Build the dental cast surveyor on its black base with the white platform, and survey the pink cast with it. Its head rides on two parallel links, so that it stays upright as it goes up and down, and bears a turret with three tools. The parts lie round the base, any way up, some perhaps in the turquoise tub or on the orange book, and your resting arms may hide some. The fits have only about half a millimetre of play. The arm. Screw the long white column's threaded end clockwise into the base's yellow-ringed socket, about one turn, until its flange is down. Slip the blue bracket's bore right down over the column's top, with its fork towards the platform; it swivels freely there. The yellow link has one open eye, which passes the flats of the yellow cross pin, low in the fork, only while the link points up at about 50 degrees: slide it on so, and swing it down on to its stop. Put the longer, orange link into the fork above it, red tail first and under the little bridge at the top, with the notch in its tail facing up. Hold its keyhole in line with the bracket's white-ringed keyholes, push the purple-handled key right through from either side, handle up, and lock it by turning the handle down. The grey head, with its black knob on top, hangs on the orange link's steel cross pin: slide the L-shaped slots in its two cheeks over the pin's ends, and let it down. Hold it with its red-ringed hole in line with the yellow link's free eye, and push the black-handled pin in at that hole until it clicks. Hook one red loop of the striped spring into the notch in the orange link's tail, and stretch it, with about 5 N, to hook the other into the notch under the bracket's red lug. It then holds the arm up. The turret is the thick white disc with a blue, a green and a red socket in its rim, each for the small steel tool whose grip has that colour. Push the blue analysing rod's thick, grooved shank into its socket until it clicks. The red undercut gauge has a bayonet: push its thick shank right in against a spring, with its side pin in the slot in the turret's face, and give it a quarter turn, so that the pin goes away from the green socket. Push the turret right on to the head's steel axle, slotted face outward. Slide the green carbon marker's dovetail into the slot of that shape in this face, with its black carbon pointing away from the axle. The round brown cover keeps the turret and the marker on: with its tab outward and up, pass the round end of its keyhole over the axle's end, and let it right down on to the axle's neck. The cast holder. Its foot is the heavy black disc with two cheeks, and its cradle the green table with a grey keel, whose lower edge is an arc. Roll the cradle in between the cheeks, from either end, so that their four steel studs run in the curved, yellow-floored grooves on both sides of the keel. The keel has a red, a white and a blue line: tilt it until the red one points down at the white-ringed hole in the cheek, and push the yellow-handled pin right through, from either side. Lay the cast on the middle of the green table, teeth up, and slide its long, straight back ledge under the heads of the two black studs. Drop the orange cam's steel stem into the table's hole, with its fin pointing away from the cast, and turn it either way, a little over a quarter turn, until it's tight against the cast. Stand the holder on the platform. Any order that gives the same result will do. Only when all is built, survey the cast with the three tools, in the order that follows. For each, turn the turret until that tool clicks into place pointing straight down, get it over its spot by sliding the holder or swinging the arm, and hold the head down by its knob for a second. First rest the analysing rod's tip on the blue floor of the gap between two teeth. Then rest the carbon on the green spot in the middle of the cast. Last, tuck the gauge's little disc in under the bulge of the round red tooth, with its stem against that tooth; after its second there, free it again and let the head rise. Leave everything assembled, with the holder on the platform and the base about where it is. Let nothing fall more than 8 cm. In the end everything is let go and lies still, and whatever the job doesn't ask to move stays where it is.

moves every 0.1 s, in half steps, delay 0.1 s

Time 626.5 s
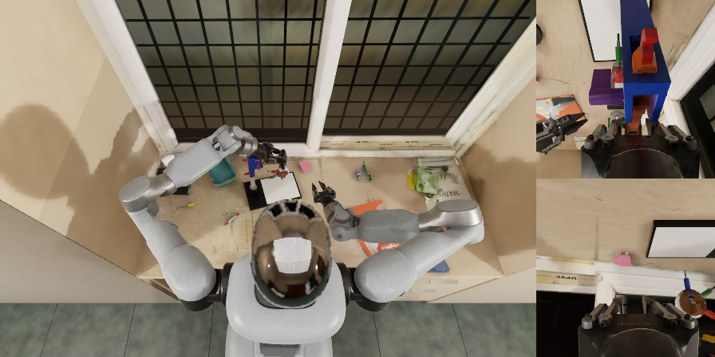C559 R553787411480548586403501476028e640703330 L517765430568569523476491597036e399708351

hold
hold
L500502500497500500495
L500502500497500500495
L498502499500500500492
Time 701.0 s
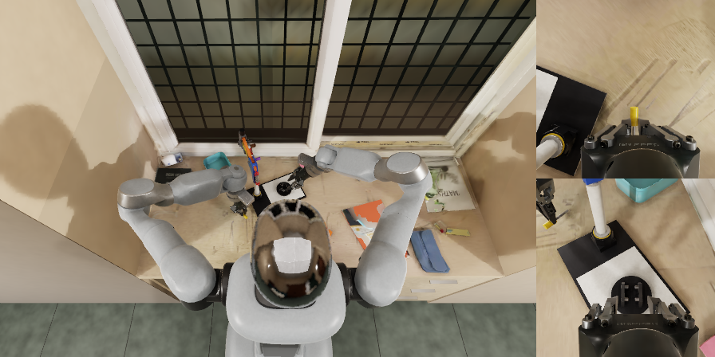C559 R518808420450586509516499599044e607692363 L471817389504600493429498430011e396704350

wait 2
L499510502500500503490
L499518502502500504490
L500514500
L498510499
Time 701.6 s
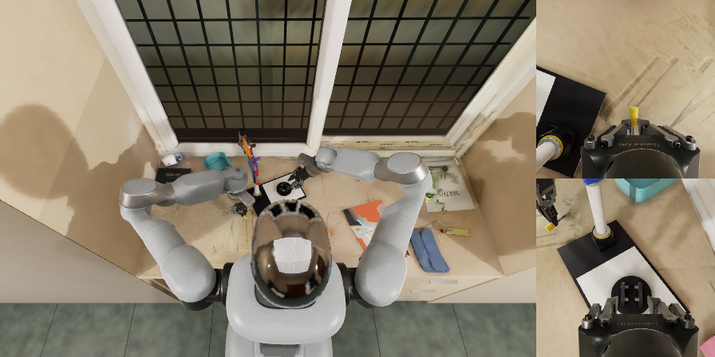C559 R518808420450586509516499599044e607692363 L471819389502600494428497430011e397705351

L500512503503500502490
L499514502
L501510498
L500506500
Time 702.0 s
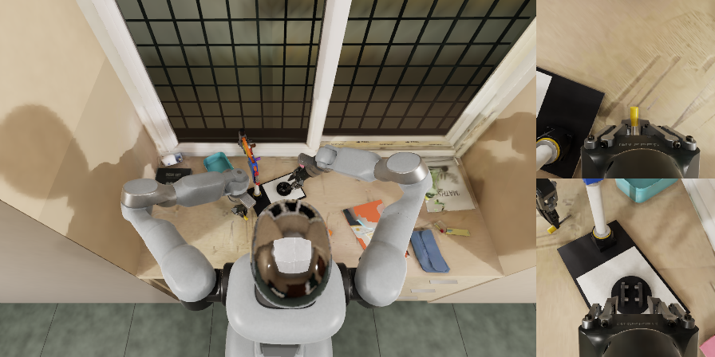C559 R518808420450586509516499599044e607692363 L471821389501600495428497430011e398706351

L500506500
L499508502
L499508502
L499504502
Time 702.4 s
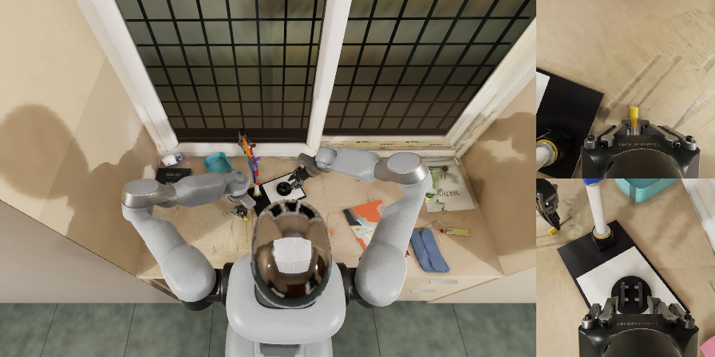C559 R518808420450586509516499599044e607692363 L471823389501600495428497430011e398706351

hold
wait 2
L502500501500500500514
L502500501500500500509
L500500500500500500507
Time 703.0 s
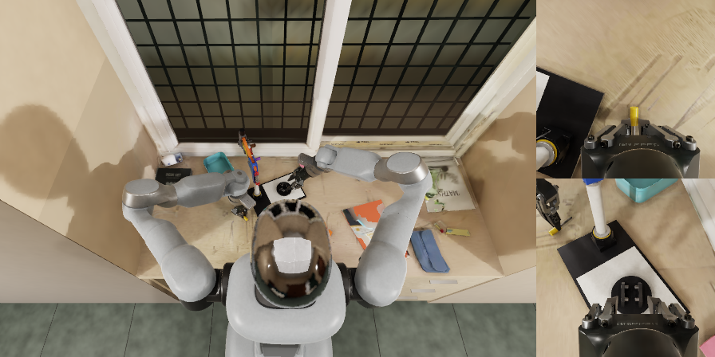C559 R518808420450586509516499599044e608692363 L471823389501600495428497430015e398706351

hold
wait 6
R525494503502504501500 L500486500
R549490507503506500500 L499470502
R568484511504512498491 L499464502
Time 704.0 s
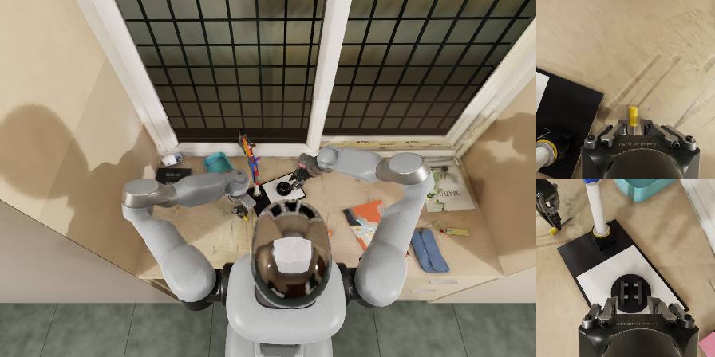C559 R521808421450586510518499598044e610691362 L471822389501600495428497430019e398706351

R568480511507514497491 L500468503
R566480507506516499494e559498458 L500474500
R564480506508518499494e559502454 L500482503
R563478507508522499495 L500492503
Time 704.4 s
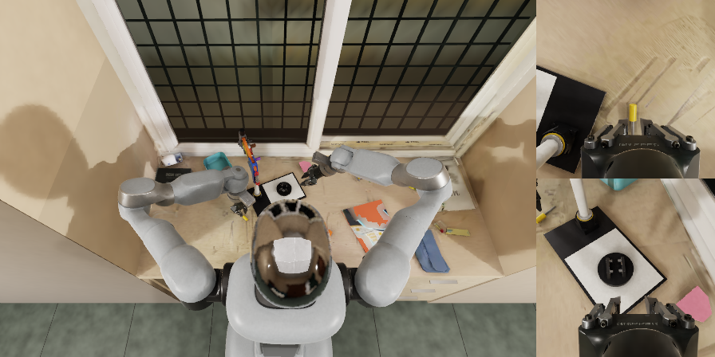C559 R535805424453586519528494596035e620689355 L471816389501600495428497431019e397703351

R564478503508522499500
R538482505506514499500
R540484501506514499495
R551478507508520499495
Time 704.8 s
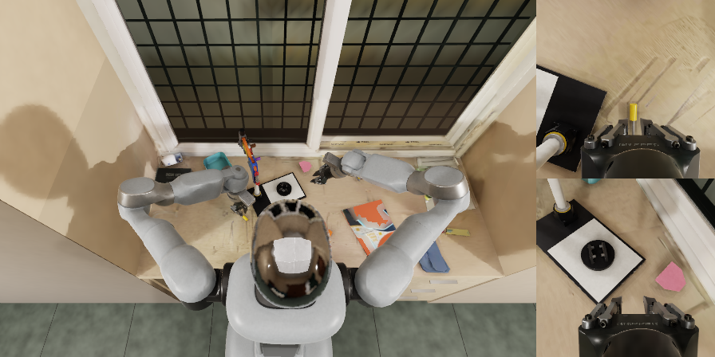C559 R546801426458586530541489591031e629688347 L471816389501600495428497431019e396703351

R561478506508524499500
R559478507510524500494e540506450
R561478506511526498495e539508447
R554484503508522499500
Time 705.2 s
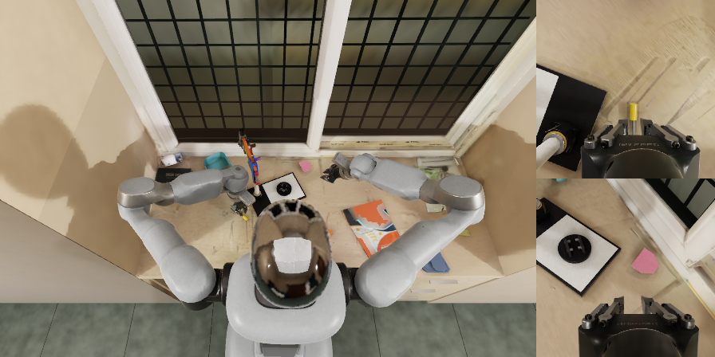C559 R559797429466584543556482581024e636688338 L471816389501600495428497430019e396703351

R549482503508522499500
R559480507511526498500
R549484503508522499500
R549486503508522499500
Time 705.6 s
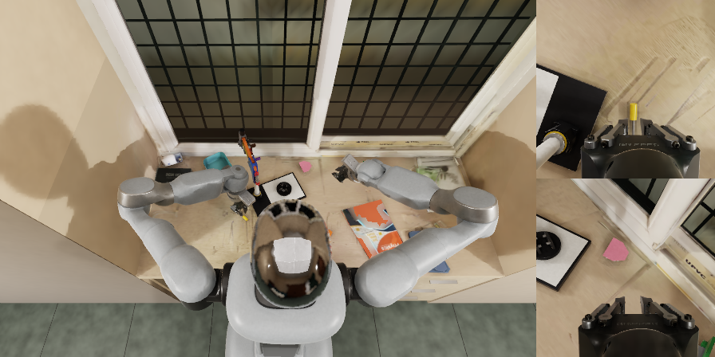C559 R571794431476581554569475568022e641689330 L471815389501600495428497430019e396703351

R559484507511528498500
R549490503508522499500
R547490503507522497500
R559486510509528497500
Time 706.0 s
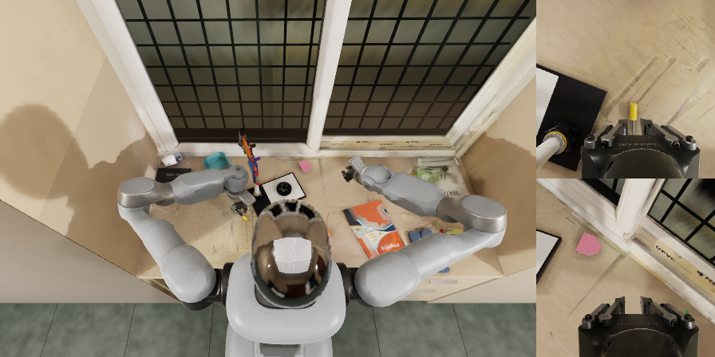C559 R583791433487577562579470553022e644690324 L471815389501600495428497430019e396703351

R544490507508520499500
R544496507508520499500
R559494510511528498500
R545498505508522499500
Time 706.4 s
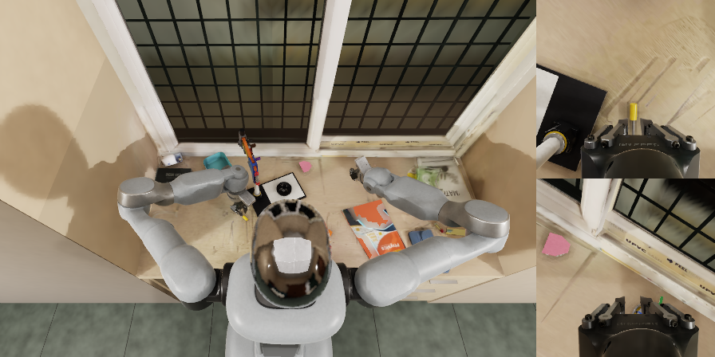C559 R594789436501573569587465536022e646691321 L471815389501600495428497430019e396703351

R543506508508520499500
R556510515512528496500e495510511
R545510509508522496500
R525530510504512498500
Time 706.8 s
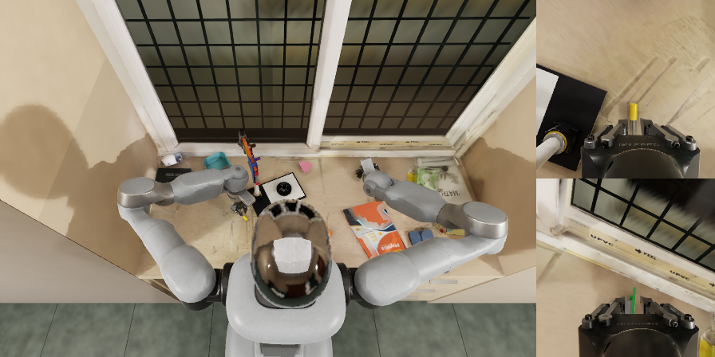C559 R606790438515568572591462517022e646693321 L471815389501600495428497430019e396703351

R523540516503510500500
R524546514501510498500
R518532513504508498500
R509528509
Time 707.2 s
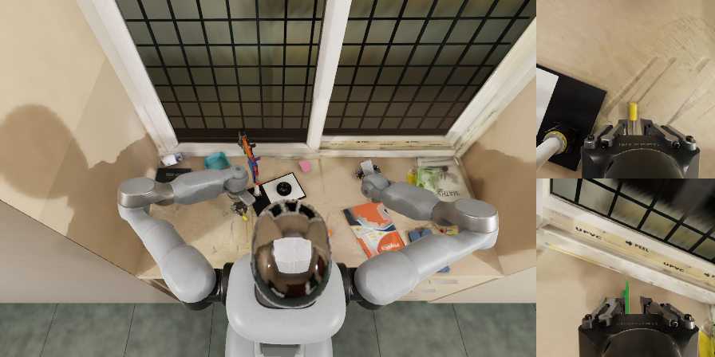C559 R611796441521565573591461509022e644696325 L471815389501600495428497430019e396703351

R501526506
R498524506
R497520505
R498516503 Le502490504
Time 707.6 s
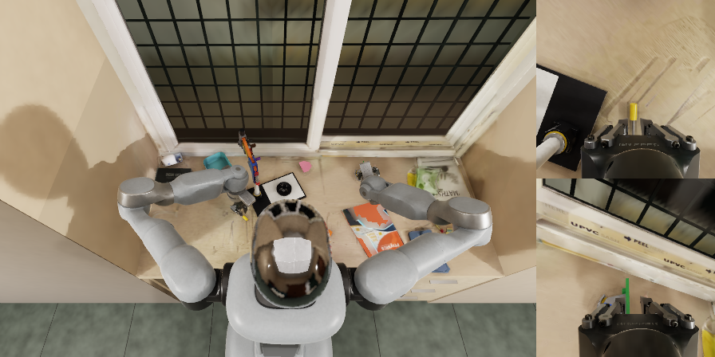C559 R612801442522565573591460508022e642698328 L471815389501600495428497430019e396703351

R498514503 Le502490504
R497514505
R497514505e497514500
R497512505e498514499
